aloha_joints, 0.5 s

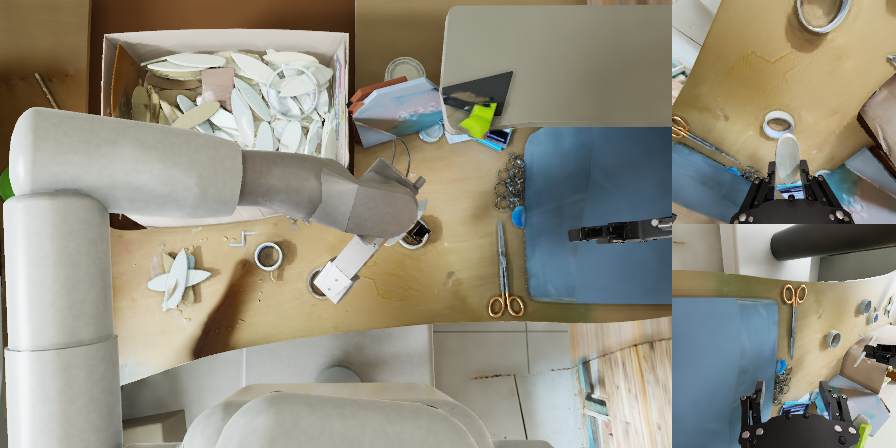R joints 92 94 -112 -92 -106 -68 -49, 285 -387 126, 1 58 -81, -4 81 58, 68. L joints -98 3 115 -96 29 -30 -45, 315 -110 103, 12 -22 -97, 68 73 -8, 28. Camera 152 1 988, 17 0 -98, 0 -100 0
[-1.717, 0.049, 2.009, -1.682, 0.511, -0.518, -0.779, 0.40, 1.608, 1.637, -1.947, -1.598, -1.853, -1.181, -0.857, 0.97]

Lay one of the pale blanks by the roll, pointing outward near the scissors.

[-1.620, -0.008, 1.967, -1.579, 0.675, -0.618, -0.725, 0.23, 1.608, 1.637, -1.947, -1.598, -1.853, -1.181, -0.857, 1.00]
